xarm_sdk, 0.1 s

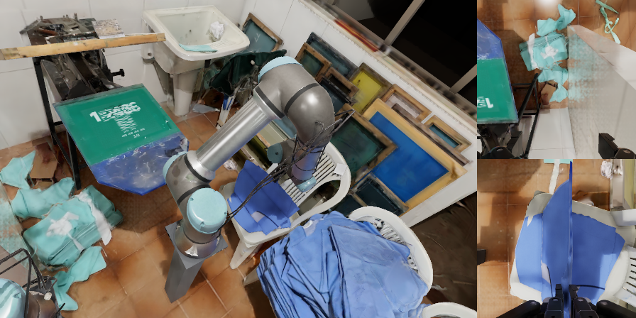R 113 -772 -111, 0 0 -100, 10 -100 0, 9. L 377 180 422, 46 3 -89, -3 100 2, 87. Camera -252 43 937, 40 -51 -76, -53 -80 26
right.set_servo_cartesian([113.4, -772.1, -110.6, -179.8, 0.0, 5.6])
right.set_gripper_position(90)
left.set_servo_cartesian([376.8, 179.6, 422.2, 178.9, 27.3, -178.9])
left.set_gripper_position(846)

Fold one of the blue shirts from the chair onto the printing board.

right.set_servo_cartesian([107.7, -718.6, -78.6, -180.0, 0.0, 5.6])
right.set_gripper_position(0)
